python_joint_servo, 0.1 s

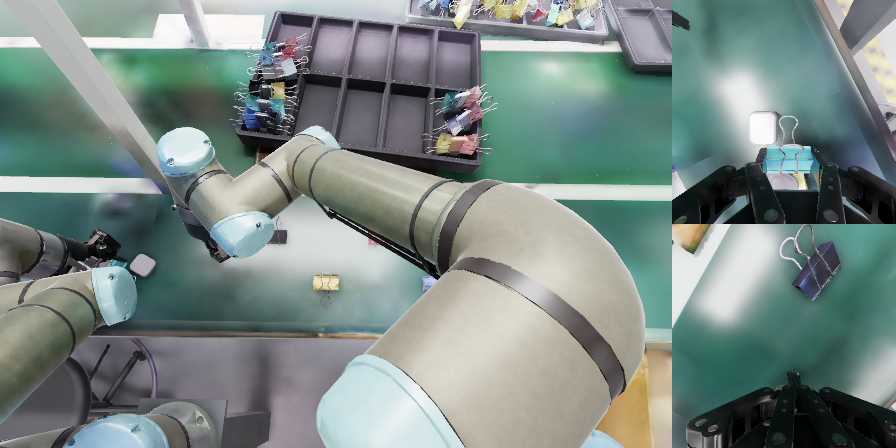R joints 133 -57 91 -126 -80 -83, 357 277 41, -11 13 -99, -80 -60 1, 0. L joints 102 -96 147 -151 -95 -50, 313 484 41, 18 -5 -98, -87 47 -18, 52. Camera 81 18 777, 43 1 -90, 2 -100 0
right.servo_j([2.318, -0.994, 1.594, -2.199, -1.401, -1.450])
right.gripper.move(0.000)
left.servo_j([1.780, -1.682, 2.568, -2.641, -1.665, -0.867])
left.gripper.move(0.052)

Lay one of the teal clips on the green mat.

left.servo_j([1.780, -1.717, 2.549, -2.591, -1.665, -0.866])
left.gripper.move(0.012)
